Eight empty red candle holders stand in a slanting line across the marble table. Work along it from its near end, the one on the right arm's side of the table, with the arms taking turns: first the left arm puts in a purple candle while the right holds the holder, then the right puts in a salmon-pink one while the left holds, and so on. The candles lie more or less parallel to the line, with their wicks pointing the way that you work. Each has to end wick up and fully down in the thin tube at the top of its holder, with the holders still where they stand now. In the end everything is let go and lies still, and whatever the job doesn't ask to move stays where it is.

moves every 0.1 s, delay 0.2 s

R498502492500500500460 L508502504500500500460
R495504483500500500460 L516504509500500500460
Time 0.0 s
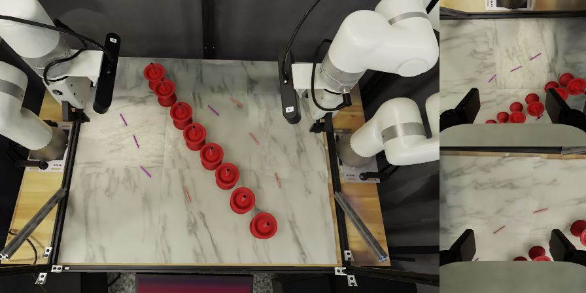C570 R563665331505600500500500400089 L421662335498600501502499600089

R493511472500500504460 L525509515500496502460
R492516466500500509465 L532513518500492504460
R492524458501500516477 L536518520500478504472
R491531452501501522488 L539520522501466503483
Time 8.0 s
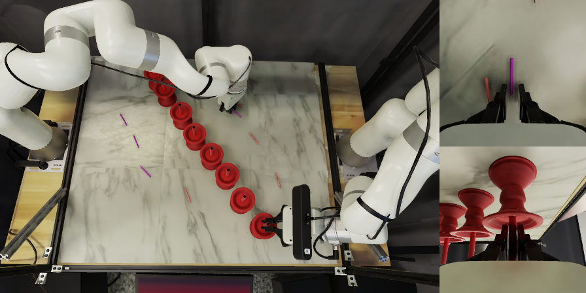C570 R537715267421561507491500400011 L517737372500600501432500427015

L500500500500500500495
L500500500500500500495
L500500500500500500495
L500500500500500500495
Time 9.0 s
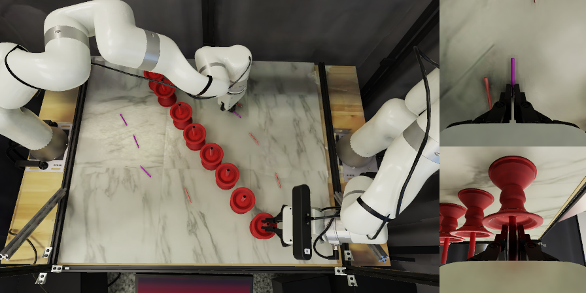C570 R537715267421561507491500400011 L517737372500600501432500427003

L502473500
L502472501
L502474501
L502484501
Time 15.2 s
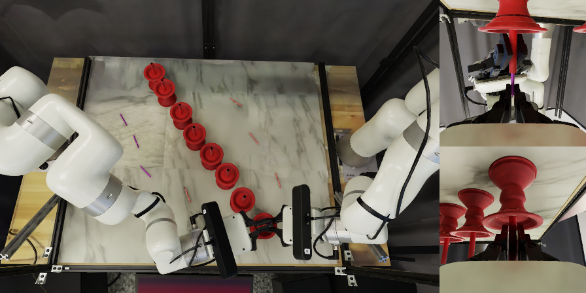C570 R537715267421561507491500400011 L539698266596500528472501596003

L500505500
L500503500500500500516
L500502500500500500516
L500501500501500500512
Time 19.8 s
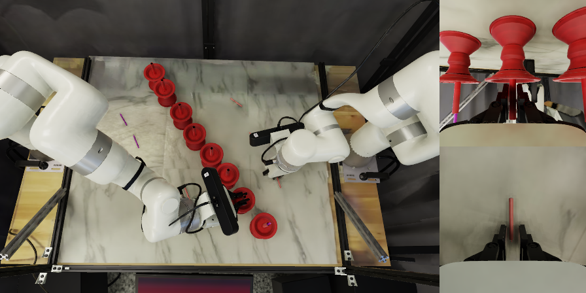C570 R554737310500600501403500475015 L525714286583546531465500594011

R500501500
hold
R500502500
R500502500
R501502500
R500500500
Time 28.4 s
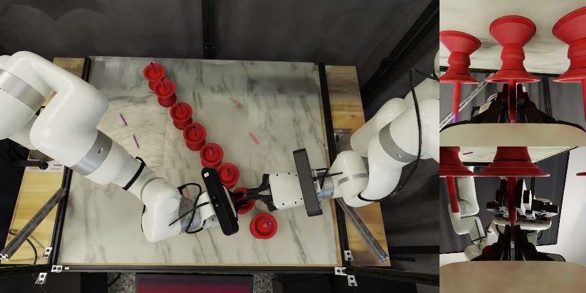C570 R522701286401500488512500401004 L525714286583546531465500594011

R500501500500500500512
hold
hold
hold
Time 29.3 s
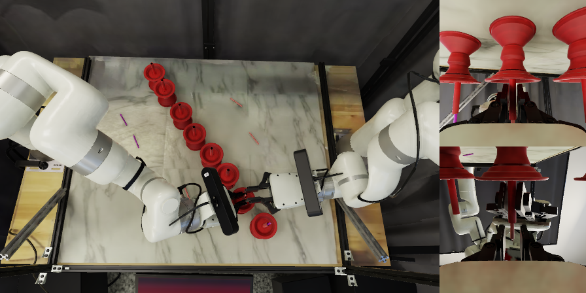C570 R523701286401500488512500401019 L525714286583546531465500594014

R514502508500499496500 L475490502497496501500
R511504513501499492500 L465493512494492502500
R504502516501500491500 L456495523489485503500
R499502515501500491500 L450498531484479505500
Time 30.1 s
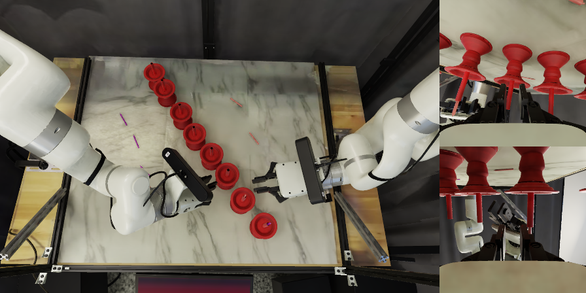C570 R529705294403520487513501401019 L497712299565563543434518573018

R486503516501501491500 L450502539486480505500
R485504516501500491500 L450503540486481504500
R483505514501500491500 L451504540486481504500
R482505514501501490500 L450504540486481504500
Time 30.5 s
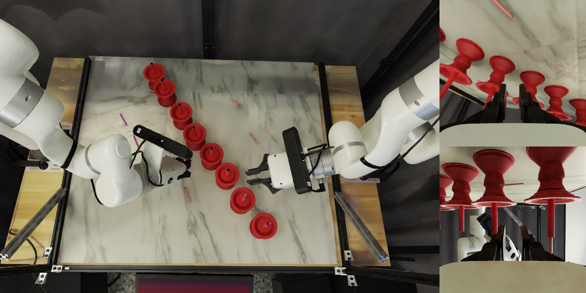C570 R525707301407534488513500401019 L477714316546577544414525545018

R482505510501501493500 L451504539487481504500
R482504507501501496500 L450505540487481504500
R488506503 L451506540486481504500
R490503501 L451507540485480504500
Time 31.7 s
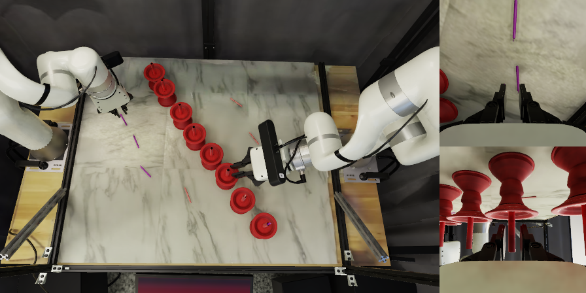C570 R515711306412547489512500401019 L419725363501600503413503451018

L493511503
L496504500
hold
hold
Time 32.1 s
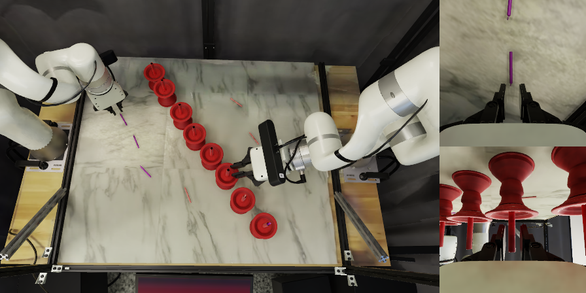C570 R515711306412547489512500401019 L414730367499600501415500447018

hold
R496502500 L502504499
R493504500 L504509498
R490505500 L502513497
R489506499 L501514497
R491505499 L500512497
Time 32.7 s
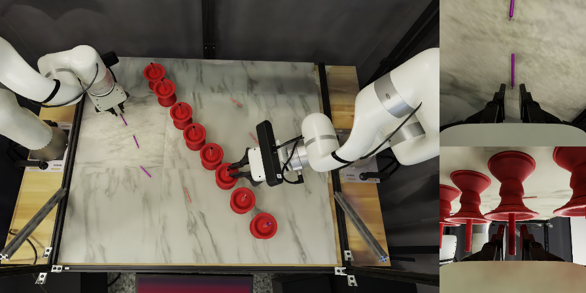C570 R514712306412547489512500401019 L415732366500600501415501447018

R493504499 L500510498
R495502500500500500495 L500506499500500500495
R497501500500500500495 L499504499500500500495
R499500500500500500495 L499502499500500500495
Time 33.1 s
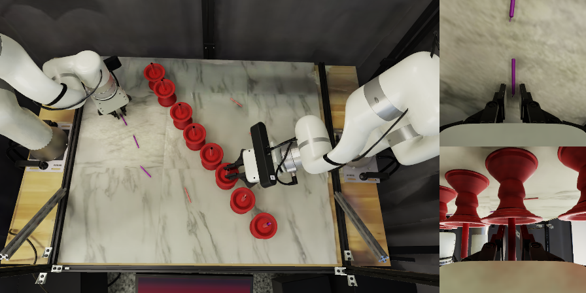C570 R510714306412547489512500401018 L416736366500600501415501447018

R500500500500500500495 L500499500500500500495
R500500500500500500495 L499499499499500500495
hold
hold
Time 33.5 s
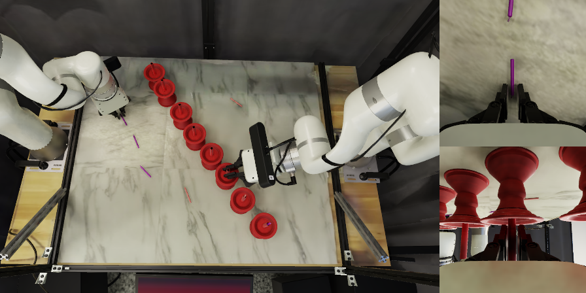C570 R509714306412547489512500401012 L416737365500600501415500447012

hold
hold
L500501500
hold
L499502500
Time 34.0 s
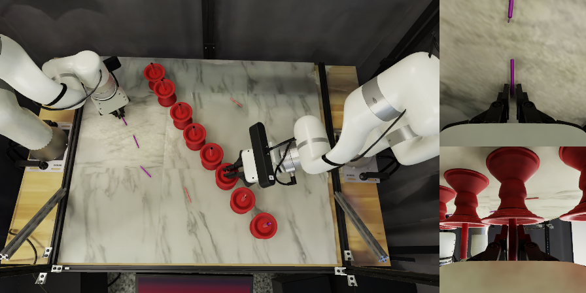C570 R509714306412547489512500401011 L416736365500600501415501447009

hold
L499502500
L500500500
hold
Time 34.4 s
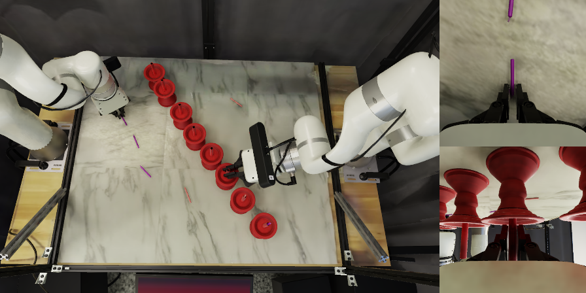C570 R509714306412547489512500401011 L416737366500600501415501447009

hold
L501502500
L501502500
hold
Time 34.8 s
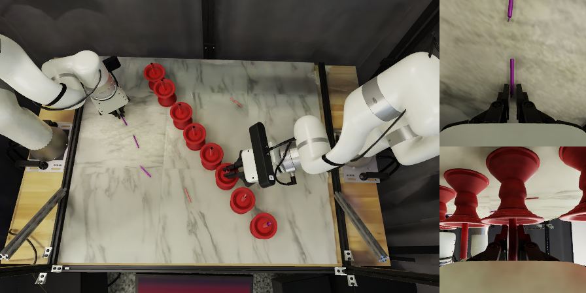C570 R509714306412547489512500401011 L416737366500600501415501447009

L500501500
hold
hold
hold
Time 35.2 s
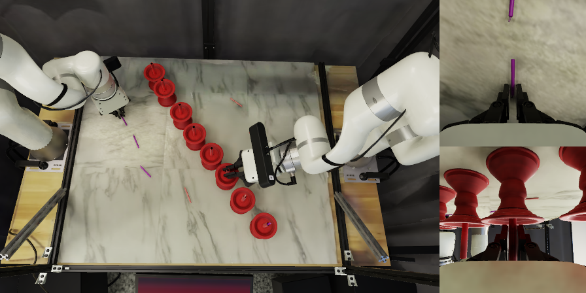C570 R509714306412547489512500401011 L416737366500600501415501447009

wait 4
L500500500500500500495
L500500500500500500495
L500500500500500500495
hold
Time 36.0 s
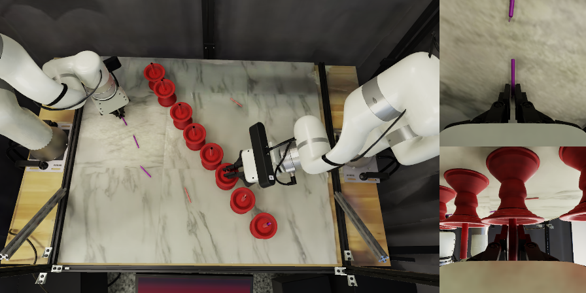C570 R509714306412547489512500401011 L416737366500600501415501447005

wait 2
L500493500500500500508
L500486500
L502478501
L503474502
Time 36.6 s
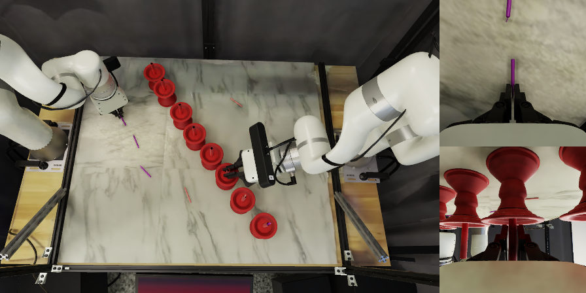C570 R509714306412547489512500401011 L415735365500600500415500447003

L504473503
L504474502
L503484502
L503493502
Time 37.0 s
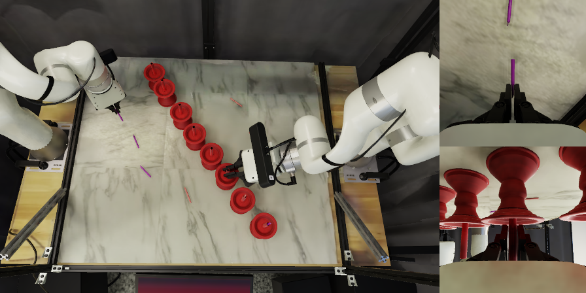C570 R509714306412547489512500401011 L415726365499600500415499447003

hold
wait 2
L506492496503501500500
L513485491505503500500
L528481483514509498500
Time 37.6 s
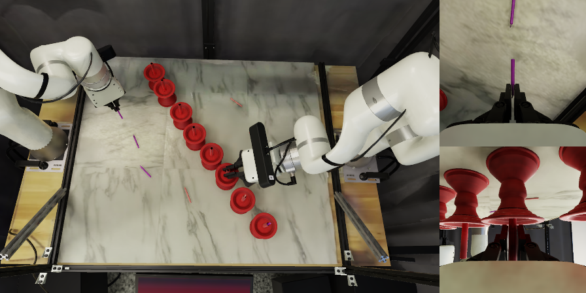C570 R509714306412547489512500401011 L416723365500600501415501447003

L538481476522513498500
L543482471523516499500
L544484470524516500500
L545485469523515500500
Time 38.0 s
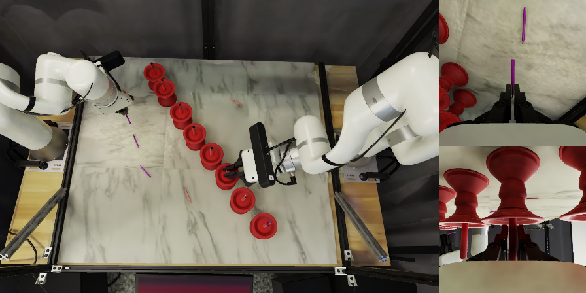C570 R509714306412547489512500401011 L428716358503597525410514459003

L547485467522515500500
L549484466522514499500
L549485465521513499500
L550486465521513500500
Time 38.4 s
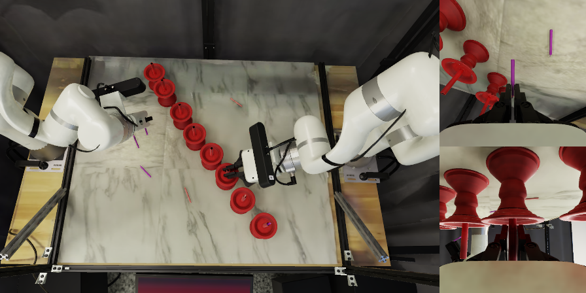C570 R509714306412547489512500401011 L446709346513582555404525486003

L550486466521513500500
L550487465521513499500
L550488465521512499500
L549489465522512500500
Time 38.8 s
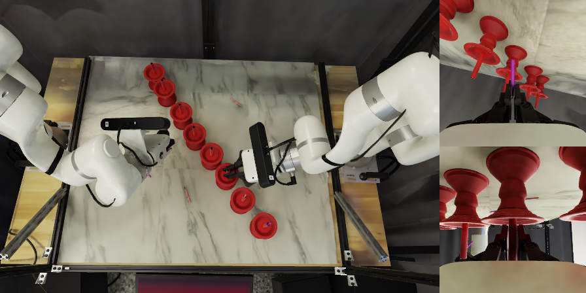C570 R509714306412547489512500401011 L466701332526561575404526513003

L549489466522513500500
L548490467523514499500
L547491468524514499500
L542494472522512500500
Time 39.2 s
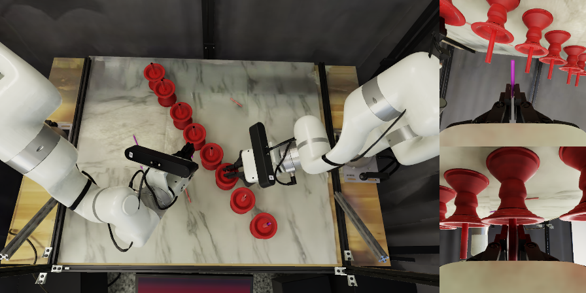C570 R509714306412547489512500401011 L486695319543533584410519538003

L537496477519511500500
L532498482514508499500
L528500486511506499500
L522503492506503500500
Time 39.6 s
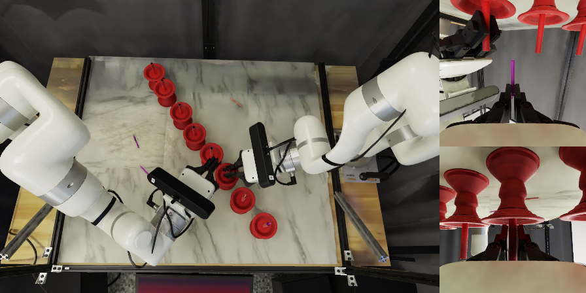C570 R509714306412547489512500401011 L503691308558506581418505558004

L515506499502501500500
L508503500
L502502500
hold
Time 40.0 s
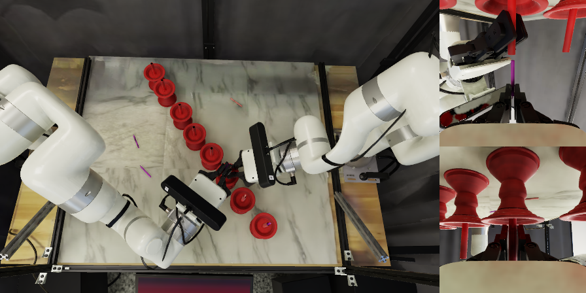C570 R509714306412547489512500401011 L511692305561499579421501561004

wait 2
L500502499
L500502499
L500502500
L500502500
L500503500
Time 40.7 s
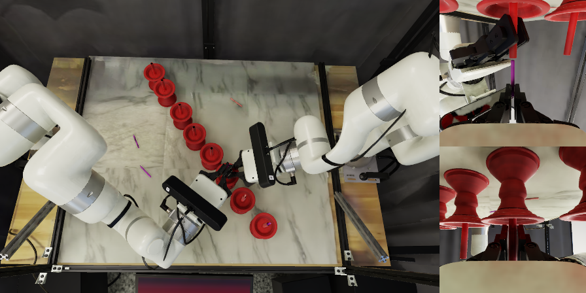C570 R509714306412547489512500401011 L512693305561499579421501561004

L500503500
L500502500
L500502500
L500502500
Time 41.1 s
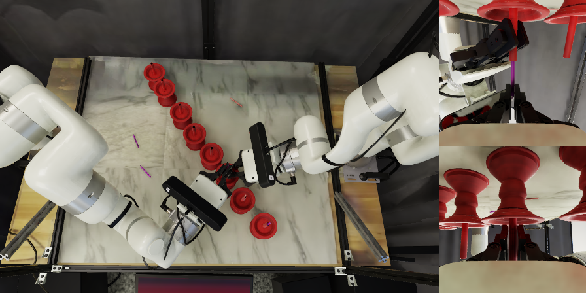C570 R509714306412547489512500401011 L512694305561499579421501561004

L500502500
hold
hold
hold
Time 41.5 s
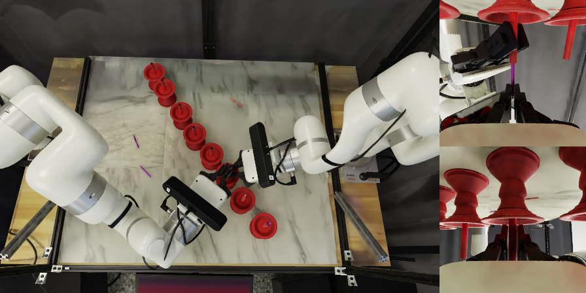C570 R509714306412547489512500401011 L512694305561499579421501561004

hold
L500503500
L500506500
L500510500
L500511500
L500511500
L500510500
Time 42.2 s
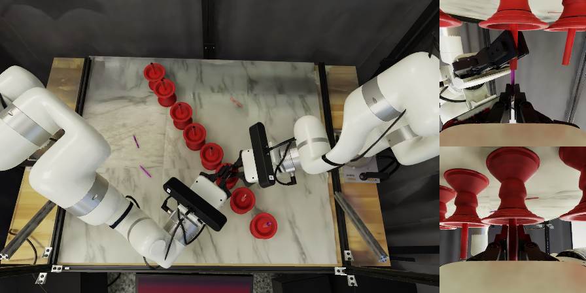C570 R509714306412547489512500401011 L512696305561499579421501561004

L500507500
L500505500
L500503500500500500516
L500502500500500500516
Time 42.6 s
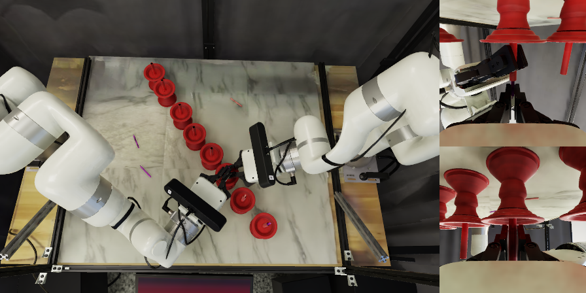C570 R509714306412547489512500401011 L512700305561499579421501561004

L500500500500500500512
hold
hold
hold
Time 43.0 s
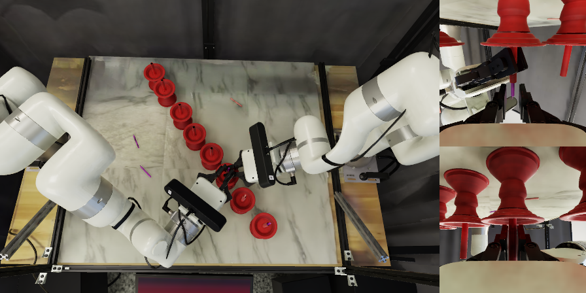C570 R509714306412547489512500401011 L512701305561499579421501561018

R500500500500500500508 L497500497
R500500500500500500508 L495500494
R507496501500500500507 L492500490
R515492502 L490500488
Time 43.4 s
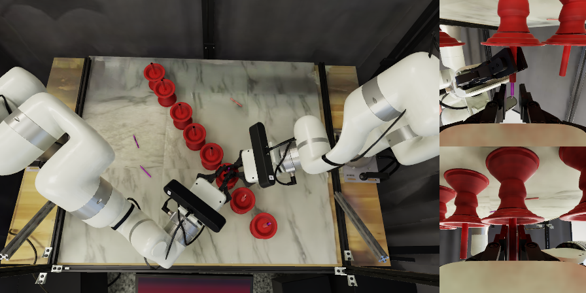C570 R509714306412547489512500401014 L511701304561499579421501561018

R519492509501505500500 L485502491496501503500
R521494516503510500500 L482504496493501506500
R519498520506515497500 L483502505491502507500
R515500522508519494500 L485504510491502508500
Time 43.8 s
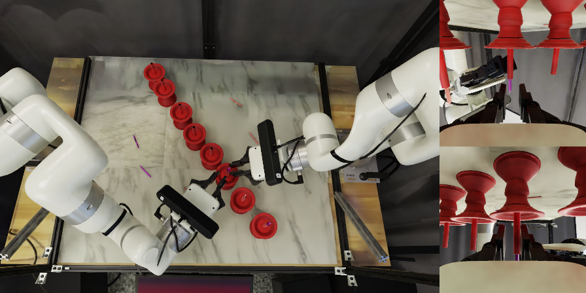C570 R515712309412547495506502400019 L506702300562504578421501562018

R512502523506519491500 L486503517491501508500
R511503524505520489500 L487505518491502508500
R510504525502520487495 L488505520491501507500
R509504525500520485495 L488506521491501507500
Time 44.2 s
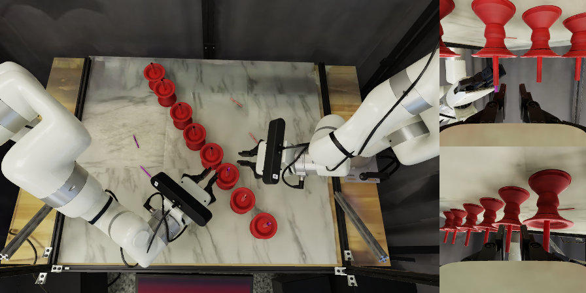C570 R522712319421556524479513403019 L500705304563523575423500564018

R508505527497520483500 L491506521491502508500
R507506525494520483500 L493506522491501508500
R506507525490520483500 L497506520493500505500
R506507525487519484500 L499506518495500503500
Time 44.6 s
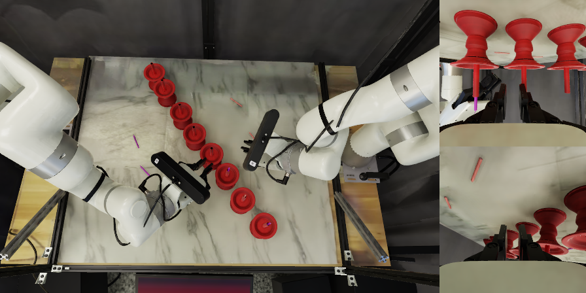C570 R526715330448573544455520413014 L496708312561540569425500566018

R505508524484519485500 L501506513
R505509522481519486500 L503504510
R504510521479518489500 L502503505
R503511520477518492500 L500501502
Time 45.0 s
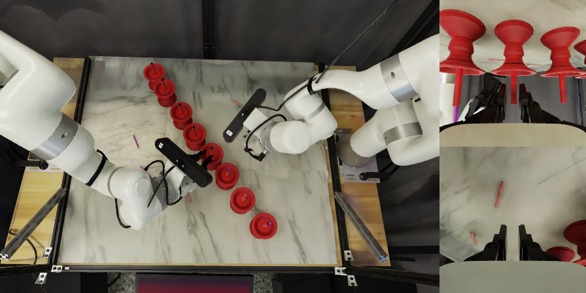C570 R530719339477589538439517423014 L496710318559546566425501566018

R503514518479516494500 L500500500
R503516516483514496500
R503518511490509497500
R502519508496504497500
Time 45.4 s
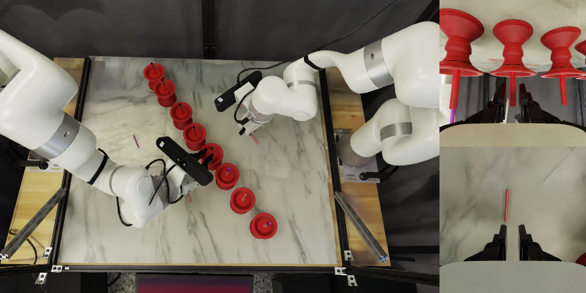C570 R532724347496600507420501439014 L497711319559547566425501566018

R501512503
R500504501
hold
hold
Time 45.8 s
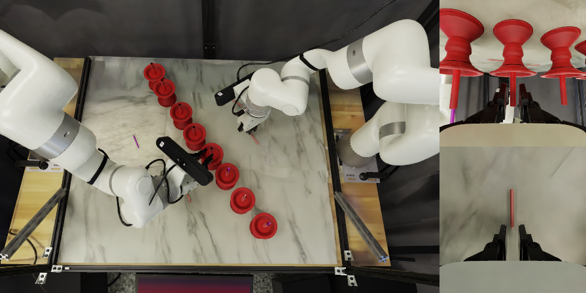C570 R533730350500600500417500444014 L497711319559547566425501566018

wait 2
R501504498 L502502503
R502509497 L505504506
R504513496 L506506508
R504514496 L507506508
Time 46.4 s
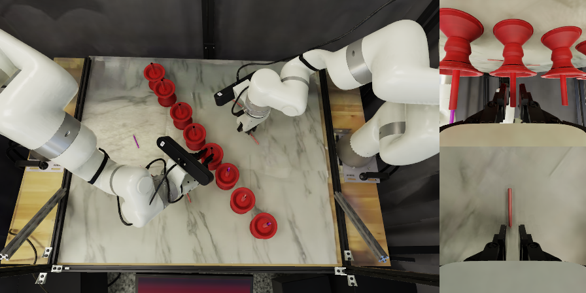C570 R533731349499600500417499444014 L497711320559546566425501567018

R503512498 L506505507
R503509499 L505504505
R501506499500500500495 L503503503500500500495
R501504499500500500495 L502502502500500500495
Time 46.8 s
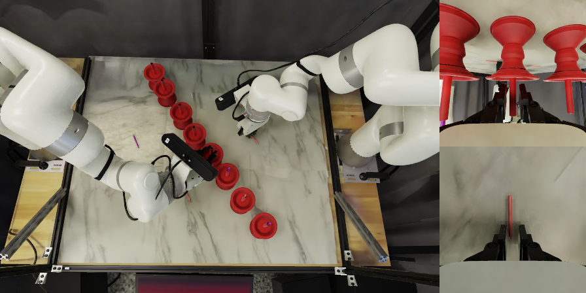C570 R533736348499600500417500444014 L500714323559546566425501566018

L501501501500500500495
R502499500 L500500500500500500495
L500500500500500500495
hold
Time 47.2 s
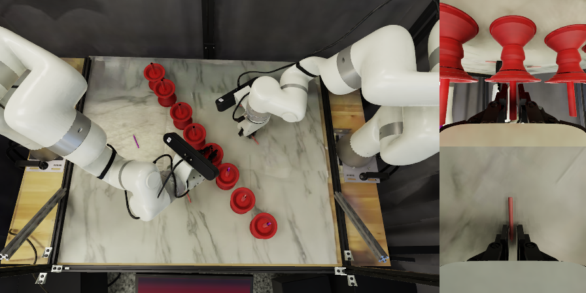C570 R534737348499600500417499444009 L500714324559546566425501567014

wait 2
R500501500
R500502500
R500502500500500500495
R500501500500500500495
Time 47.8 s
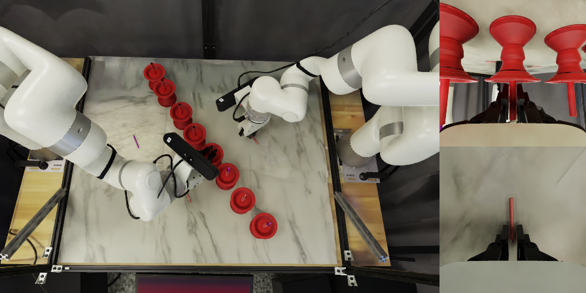C570 R534737348499600500417500444009 L500714324559546566425501567011

R500501500500500500495
hold
hold
hold
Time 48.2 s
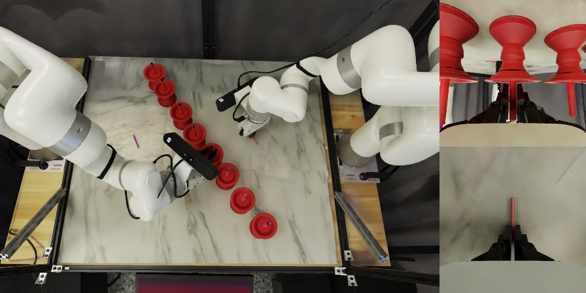C570 R534737348499600500417499444004 L500714324559546566425501567011

R501494500500500500508
R501487500
R499478500
R498474500
R497474501
R497475501
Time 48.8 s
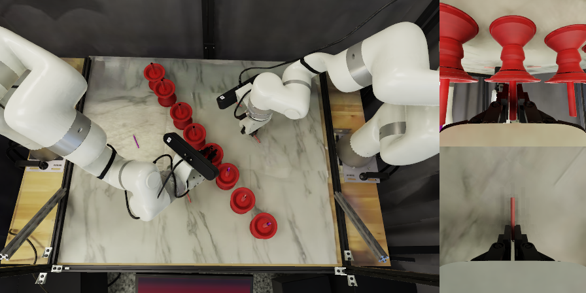C570 R535731348500600500417500444004 L500714324559546566425501567011

R498485500
R497495500
hold
hold
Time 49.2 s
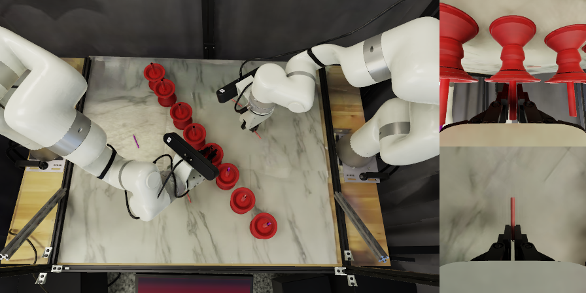C570 R534723348499600500417499445004 L500714324559546566425501567011

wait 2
R497491498498495500500
R494482496496491501500
R487479494489482503500
R485481492483473503500
R483482492482473507500
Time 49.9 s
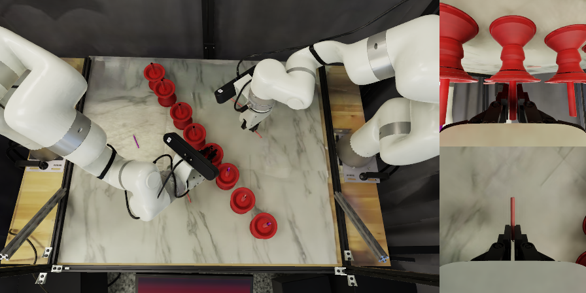C570 R533720347499600497421498439004 L500714324559546566425501567011

R481482492481474510500
R483483492481475513500
R481483491481475517500
R481483491482477520500
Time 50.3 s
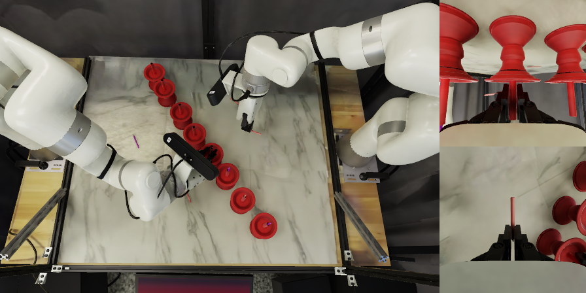C570 R526712342496594465460467415004 L500714324559546566425501567011

R481483491482479522500
R482484490484480525500
R482485490484482528500
R483486490485484530500
